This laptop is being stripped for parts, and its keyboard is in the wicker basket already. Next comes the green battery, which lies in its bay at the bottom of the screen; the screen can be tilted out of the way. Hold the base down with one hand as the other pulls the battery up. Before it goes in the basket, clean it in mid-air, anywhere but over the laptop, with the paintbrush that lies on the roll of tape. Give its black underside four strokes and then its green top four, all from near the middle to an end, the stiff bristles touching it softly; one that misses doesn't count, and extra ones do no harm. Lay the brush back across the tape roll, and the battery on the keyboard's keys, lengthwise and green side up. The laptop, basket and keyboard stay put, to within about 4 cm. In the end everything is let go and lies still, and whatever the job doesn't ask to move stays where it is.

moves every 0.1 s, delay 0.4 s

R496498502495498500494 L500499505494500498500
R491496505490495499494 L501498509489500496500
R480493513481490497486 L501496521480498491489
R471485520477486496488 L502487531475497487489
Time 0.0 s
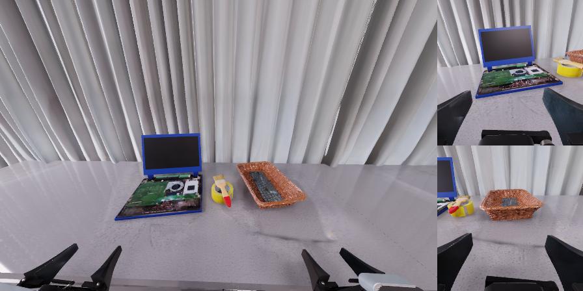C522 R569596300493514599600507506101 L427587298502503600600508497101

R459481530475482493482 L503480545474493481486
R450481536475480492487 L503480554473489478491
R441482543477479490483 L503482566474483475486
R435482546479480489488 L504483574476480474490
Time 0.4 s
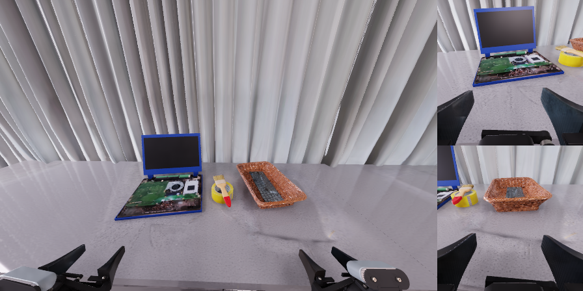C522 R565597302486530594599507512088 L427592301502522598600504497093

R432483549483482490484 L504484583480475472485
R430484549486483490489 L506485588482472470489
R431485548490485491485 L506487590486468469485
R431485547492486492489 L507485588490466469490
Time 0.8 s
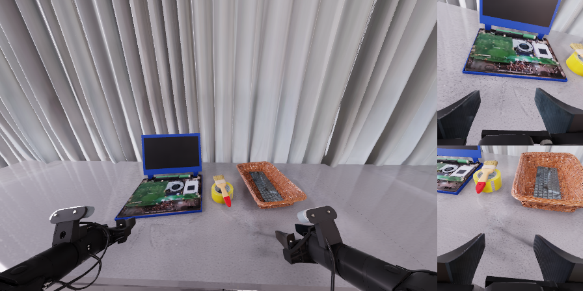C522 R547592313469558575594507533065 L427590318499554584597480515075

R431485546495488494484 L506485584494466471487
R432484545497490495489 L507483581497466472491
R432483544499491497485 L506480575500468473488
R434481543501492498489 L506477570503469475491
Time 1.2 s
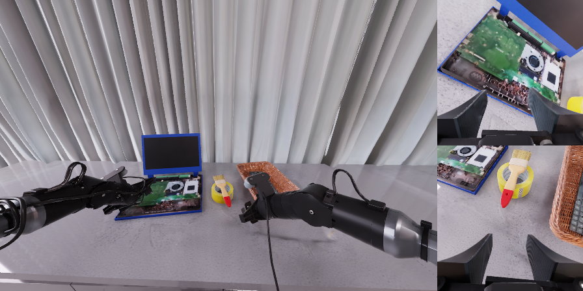C522 R523591330465575556587504549044 L427592347494574567575459552056

R439479541503493499486 L505474563506472477489
R443477539505494501490 L504471558508473478493
R449474535508494503491 L503467545510479481493
R454470532510495504495 L502462533510483484500
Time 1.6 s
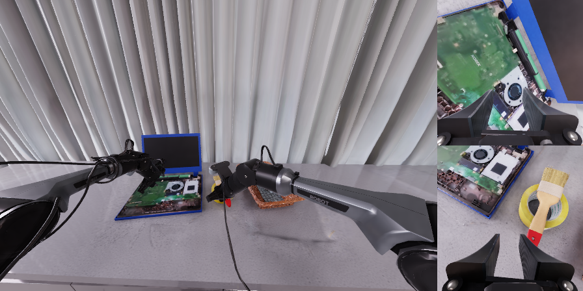C522 R498594348463581546581504559024 L429596376493581558535448578039

R464465525511496505492 L501458515509490490500
R472460519511497506495 L500453503508495495500
R488454509509498505500 L500450496508498498500
R499449502508499504500 L500448495508499499500
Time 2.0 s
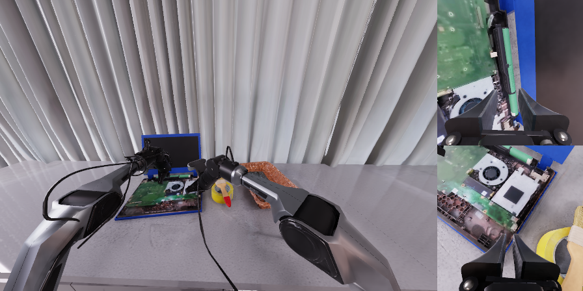C522 R476601363461581543577503564007 L431602397493582557499442582028

R505446498508499503500 L500449495508499500500
R506444497508499503500 L500449495508500500500
R506444497508499504500 L500453495507500500500
R506445496508499503500 L500462496506500500500
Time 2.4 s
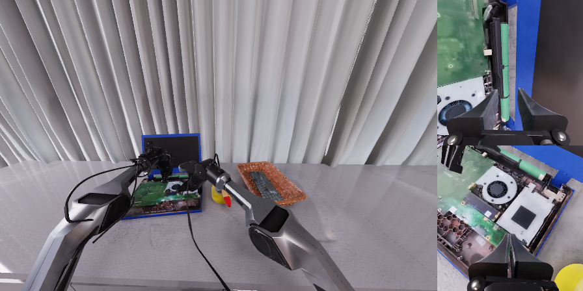C522 R465606369458579545575503566000 L431604401494582557491442581027

R506449497507499504500 L500477497504500500500
R504456497506500504500 L500492499
R503468498505500503500
R502483499503500502500 L500504500
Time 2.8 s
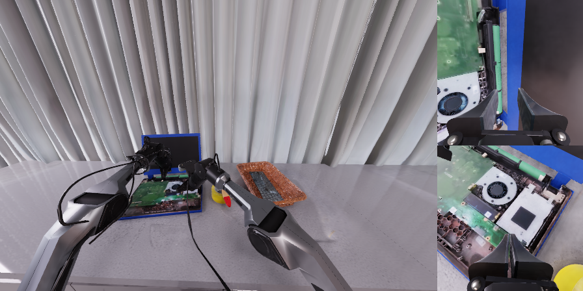C522 R465604370458579545575502566000 L431595401494579561490439578027

R501495500 L500504500
R500502500 L500503500
R499504501
R499503501
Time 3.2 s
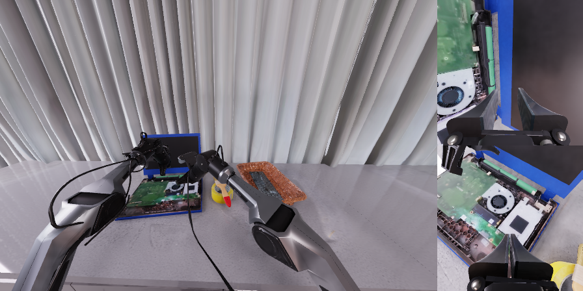C522 R466593369455575549575501567000 L431590400494577563490437577027

R499501501
L500498501
hold
R500498500
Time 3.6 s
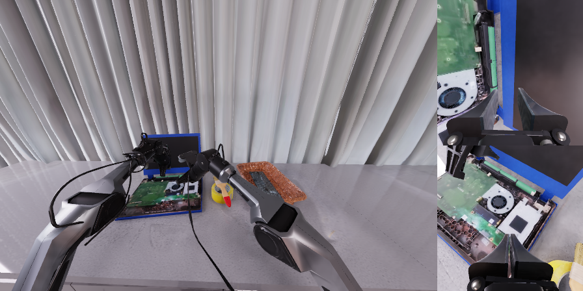C522 R467592369456575549575500567000 L431592400494578562490438577027

hold
R499508501499500499500 L500510501498500500500
R498518502497500498500 L501521502497500501500
R497533504496500497500 L501537504494500501500
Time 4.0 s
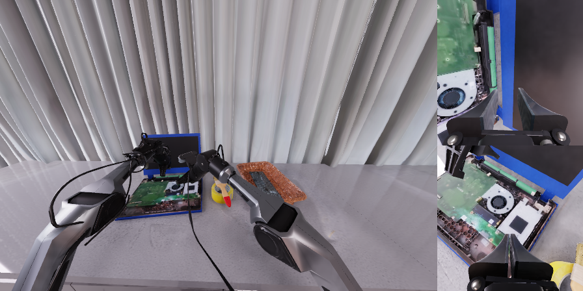C522 R466593369455575549575500567000 L431591400494578563490437577027

R496548504494500495500 L501552505491500501500
R496554504494500495500 L501554508492501501500
R496555504494500495500 L501549511494501500500
R496544503496500497500 L501536512497501500500
R498534501 L500526513
R499525500 L501518511
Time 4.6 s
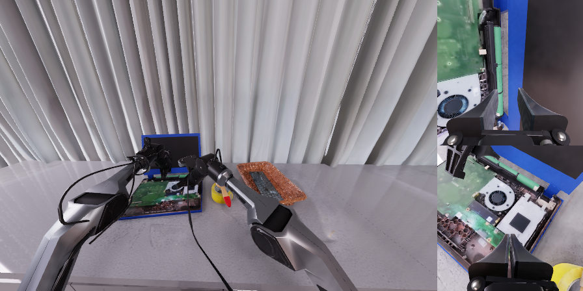C522 R466601370457577547575500567000 L430601401493581559490441580027

R499521500 L501514509
R499512500 L501510504
R500510499 L501508502
R501511498 L501508502499501500473
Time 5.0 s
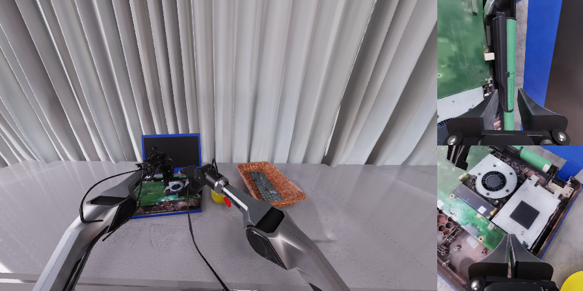C522 R465614371460580544575500567000 L430613405493582556490443582027

R501511497 L501508502499501500473
R501511497 L501507504500501500479
R501511497 L501506504500501500479
R501510497 L500506504501501500479
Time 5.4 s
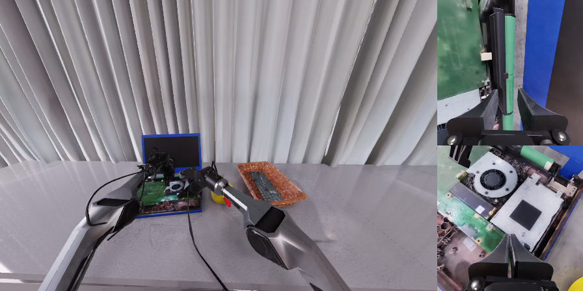C522 R465615371459579545575500567000 L431614405493583555490444582024

R501509498 L500499503
R501509498 L501493502
R501508498 L501485501
R501508498 L501479499
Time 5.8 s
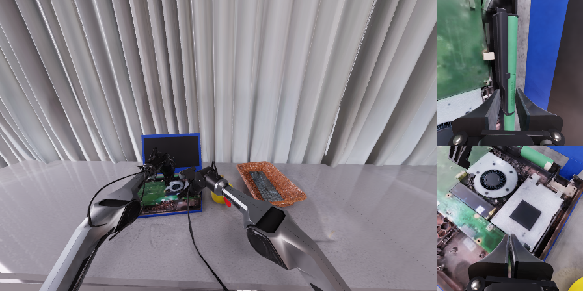C522 R465615371459579546575500567000 L431614405493584555490445583021

R501507498 L501466494503502500490
R501507498 L502453490504502500490
R502495497500500500514 L503444482504502500490
R503483495501500501506 L504441474
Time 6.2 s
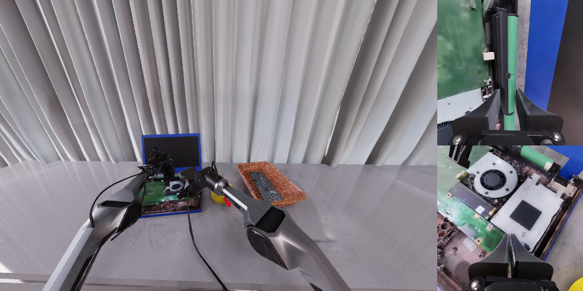C522 R465615371459579546575500567000 L431614405493584554489446583021

R505461493503500503500 L506453457496502500490
R507439490506500505500 L507465445492503500490
R515425489508504507511 L512479432488507499483
R523415490510509509511 L516492425485511497500
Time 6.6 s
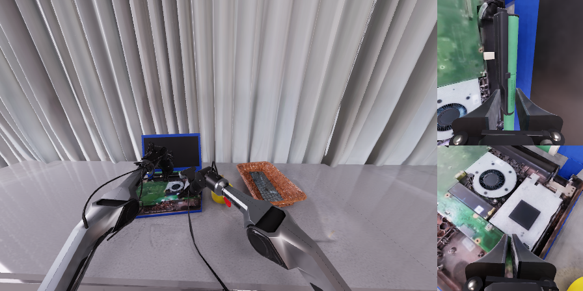C522 R465615372459579546575500566006 L431603402493583556490444582021

R538431486509516507515 L523503422486518491500
R500500500500500500510 L500500500500500500500
R500500500500500500505 L500500500500500500500
R498498501 L496504503499497501500
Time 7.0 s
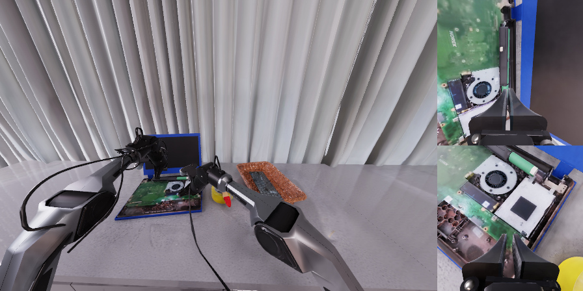C522 R469606367460580546576500565010 L431589385495586550493450586000

R504486500 L500511492495500500500
R501475504505501504500 L501510494495500499500
R501474504505501504500 L501510495496500499500
R501475504505501504500 L502509495496500499500
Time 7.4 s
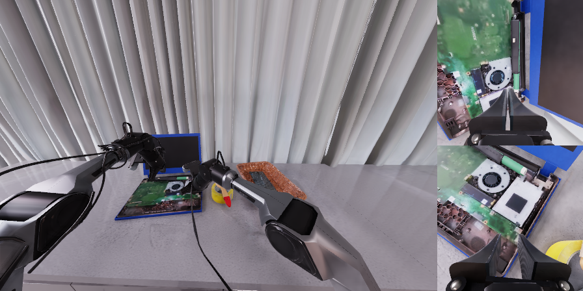C522 R473604364464581546579500561022 L434586377500587549498451587000

R500479505505501503500 L502509495496500499500
R500486504504501502500 L502508496496500500500
R499493504 L501507496497500500500
R499496503 L501506497
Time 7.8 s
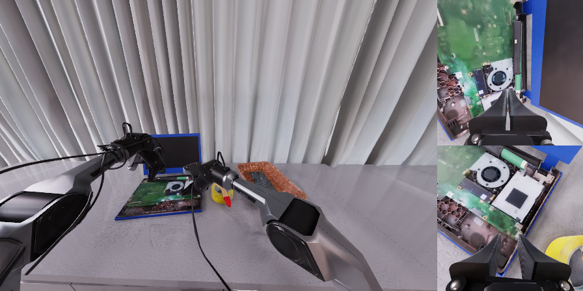C522 R473603363464581546579501561022 L434586376500587549498451587000

R499497502 L500505498
R499498501 L501503499
L500502499
hold
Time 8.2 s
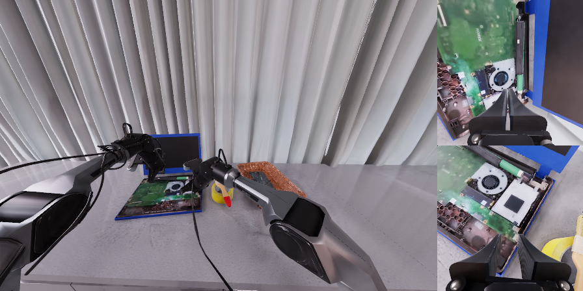C522 R474600364463579549580500560022 L434587376500588547498453588000

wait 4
R496504503499499499495 L497505508500500499514
R493507505498498499495 L494508515500500499508
R490515507497497498491 L489516528501500499513
R489526507495496496493 L483520536501500500508
R488530507494495496493 L482525539502501500516
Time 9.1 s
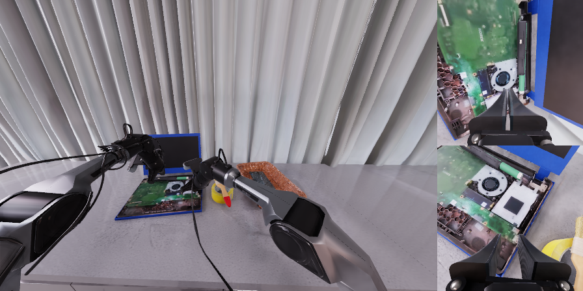C522 R473599364462578550580500560022 L434588375500589546498454589002

R488528507495495496495 L482527539502501500512
R490524506496495497491 L486522531502502500512
R491522505496495498495 L490515524503502500507
R495516501497497499500 L495502514503502500500
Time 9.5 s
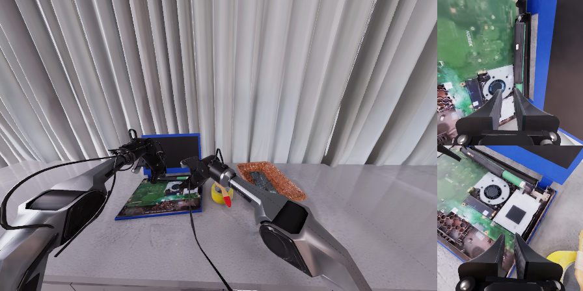C522 R469600368461577550578500562011 L430596384501589545496455589019

R499512498496498499500 L498492508504501500500
R501508497497499499500 L499486504504501500500
R501505497 L499485503504501500500
R501506496497499499500 L500485503504501500500
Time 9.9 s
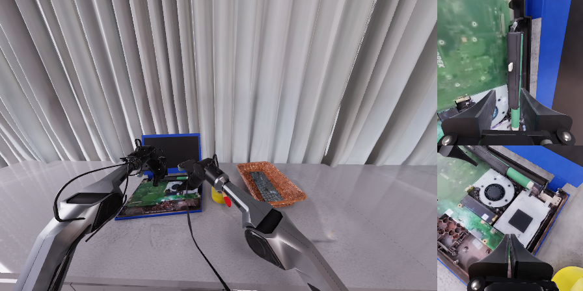C522 R465606371460579547575499566000 L426608393501590543496457590033

R501506496497499499500 L500485503504501500500
R501506497 L499486502503501500500
R501505498 L499488502
R501503499 L500491501
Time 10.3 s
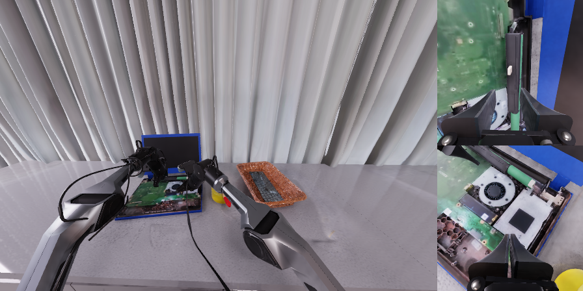C522 R464607371460579546575500566000 L425609394501590544496457590034

L500496499
hold
hold
L500502499
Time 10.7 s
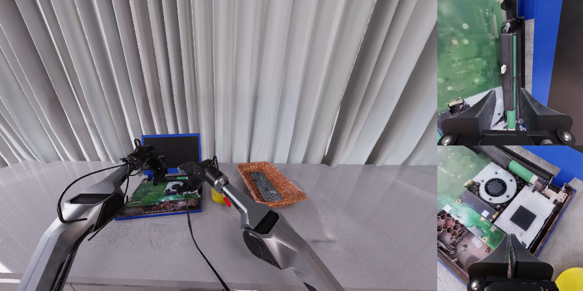C522 R465608371460580544575500567000 L425606395502589546497454589034

L500503499
L500503499
L500503500
L500502500
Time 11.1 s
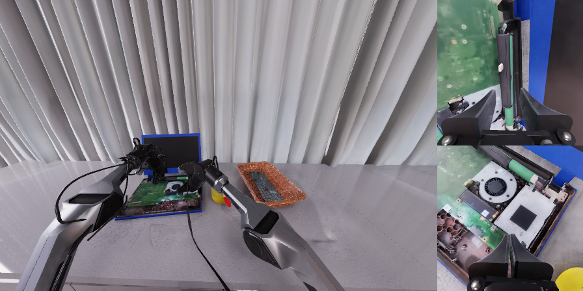C522 R465608371460580544574501567000 L425604395502588547497454589034

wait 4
R499509500 L500509505500498502500
R499518500 L500517509500497504500
R498519501 L498521512500496504500
R497514503 L500520514501496504500
R497507503503500502500 L501515513502497503496
R497511502 L501511511502499502500
R498510501 L501505508502499502500
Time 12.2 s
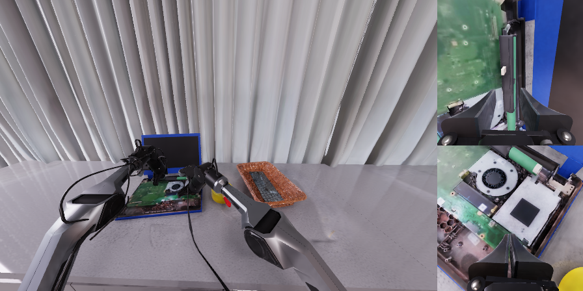C522 R466614370462582542575501567000 L425608395500589545497455589034

R499510501 L500503505
R499510500 L501503503501499501470
R499510500 L501503502501500501470
R499510500 L501503501500500501477
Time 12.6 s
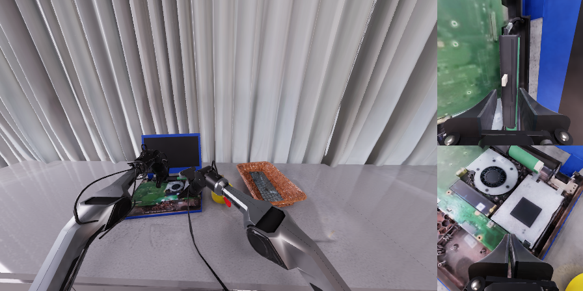C522 R465615371460580544575501567000 L425613398497589545495455589030

R499510500 L501503502500500501477
R499509500 L501503501500500501477
R500509499 L501502501
R500509499 L501502501
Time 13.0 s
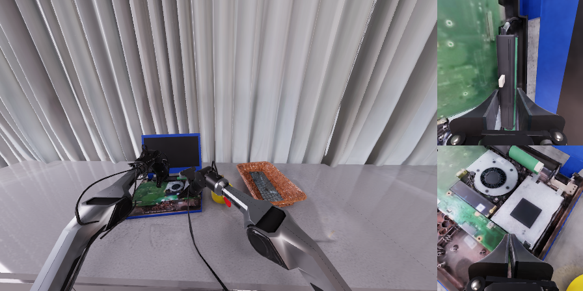C522 R465615371459580545575501567000 L425613399497589546495454589023

R500508499 L501502501
R500509499 L501502501
R500508499 L500502501
R500507499 L501502501
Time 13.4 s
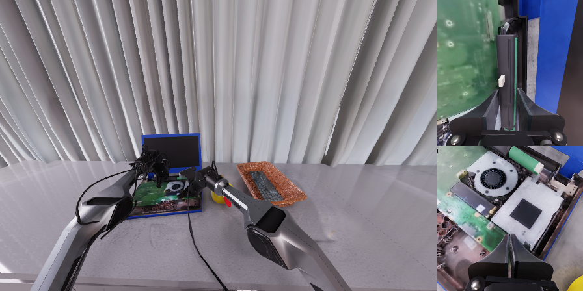C522 R465615371459579545575501567000 L425613399497589546495454589023

R500507499 L500502501
R500507499
R500506499
R500506499
R500506499
R500506499
R500506499
R500506499
R500506499
R500506499
R500506499 L500495498
R500506499 L501489495501500500490
R500506499 L501481491
R500506499 L501474486
R500506499 L502460480502500500490
R500506499 L502447476503500500490
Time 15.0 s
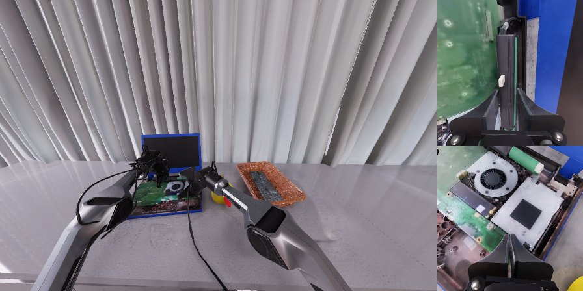C522 R465615371459579545575500567000 L425613399496589546496454589023

R502495498500500500514 L502437469504500500490
R503483496501500501506 L502433463504500500490
R505461493503500504500 L503445447500501500490
R507439490505500506500 L504458436496502500490
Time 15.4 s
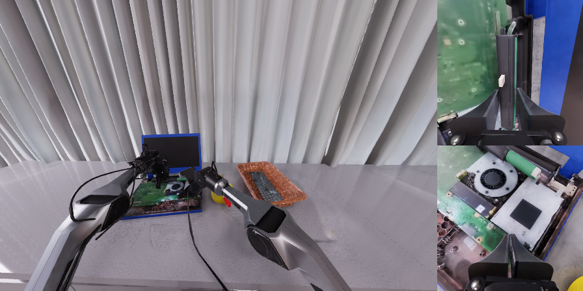C522 R465615371459579545575500567000 L425612396497590544496456590023

R516425487507504506511 L509471429494508495490
R523414487509508508511 L514479428495513490490
R539429483508515507515 L520485433498519482490
R551449480507520505510 L523489440501522477490
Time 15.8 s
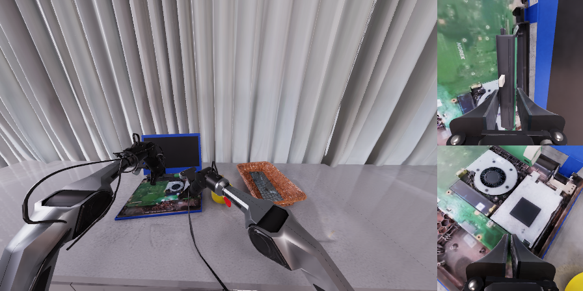C522 R466614370460580545575500567003 L427598383497590544497456590023

R561470478506522504514 L526492444506522473490
R565481478507523503510 L529494444510520470490
R565489479508521504514 L532494444514515469490
R563493480508519505510 L534493445517510468490
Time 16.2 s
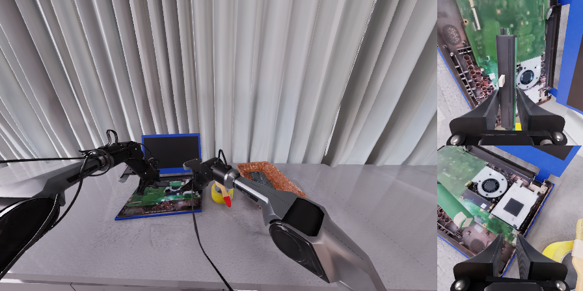C522 R475599364463577552581500558020 L432594361513592537506462592023

R551495485508514505509 L535492447521505470490
R541495491507511504505 L535491448523501472490
R524491499506506503500 L530489459522498477490
R512489504505503501500 L525488468520497481490
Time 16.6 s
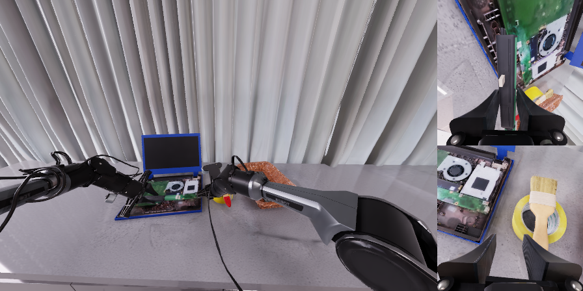C522 R497599354478576561594498535038 L439595341545580539512451586023

R505487506504501500500 L519486484513499485490
R504488506503500500500 L514485494507500487490
R504489506503500499500 L511485500503501488490
R504489506503500499500 L511486500501502488490
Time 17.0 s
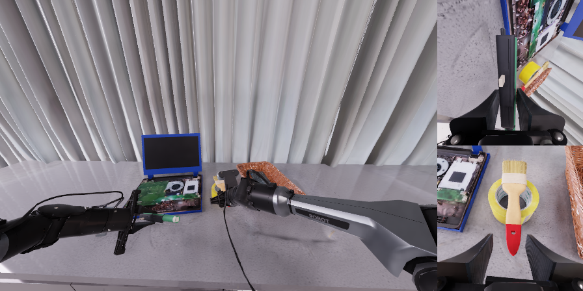C522 R509600349483573566597501524045 L447597324559559555501431572023

R503491505 L512487500500503488490
R502492504 L512487500500503488490
R501494503 L513488499500504489490
R501497502 L512490499500504491490
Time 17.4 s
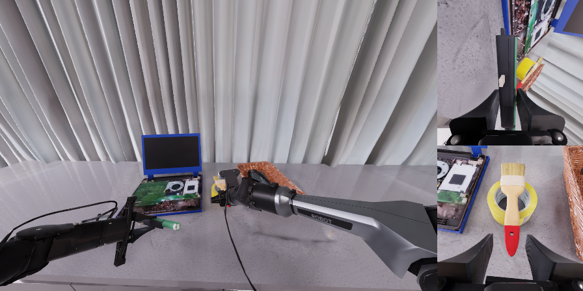C522 R510600350482572567597502524045 L448596321558553562498425566023

L509493498500503493490
L506495498500503496490
L504497499
L502498499
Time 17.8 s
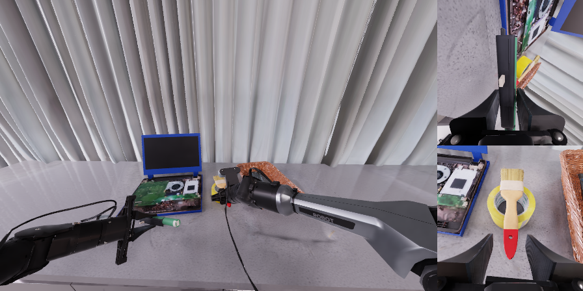C522 R510598351482571568597501524045 L449595321561549562494425566023

hold
hold
hold
hold
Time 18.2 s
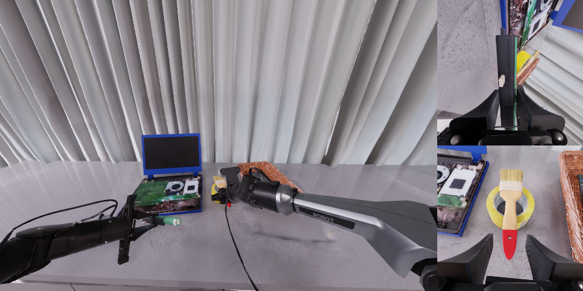C522 R510598351483571568597501524045 L451594321564547561492425566023

hold
R499506505
R498511510
R496518515
R493525517
R492525517
R492523516
